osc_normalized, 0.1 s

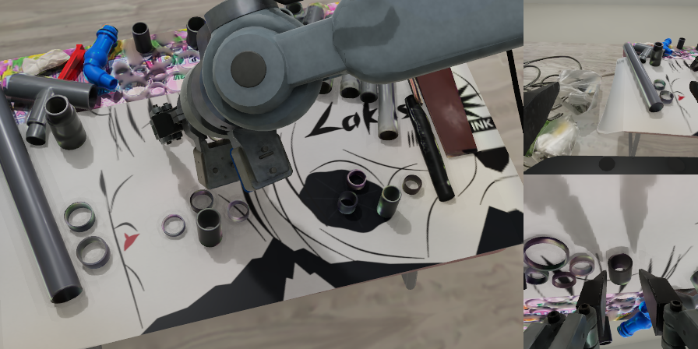R 641 -6 27, 52 10 -85, 9 98 17, 29. L 415 320 217, 91 -28 -30, -29 -96 2, 101. Camera 221 154 705, 39 -27 -88, -57 -82 0

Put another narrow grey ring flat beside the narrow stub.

[0.001, -0.001, -0.006, 0.000, 0.000, 0.000, 0.47, 0.000, 0.000, 0.000, 0.000, 0.000, 0.000, -1.00]
